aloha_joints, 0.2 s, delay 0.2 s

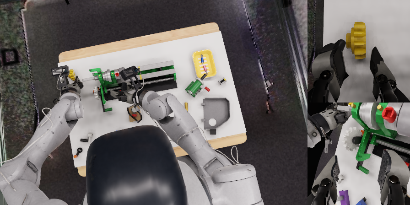R joints -81 -83 63 -99 -47 8 46, 410 50 158, 50 68 -54, 31 -72 -62, 58. L joints 48 -55 -19 -72 18 34 -10, 526 251 39, 70 3 -71, 3 -100 -1, 32. Camera 155 -49 1361, 14 -3 -99, -20 -98 0
[0.837, -0.963, -0.336, -1.250, 0.307, 0.596, -0.170, 0.26, -1.416, -1.445, 1.095, -1.734, -0.819, 0.139, 0.803, 0.48]

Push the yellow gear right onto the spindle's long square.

[0.833, -0.964, -0.338, -1.248, 0.307, 0.595, -0.169, 0.26, -1.416, -1.445, 1.095, -1.734, -0.819, 0.139, 0.803, 0.48]
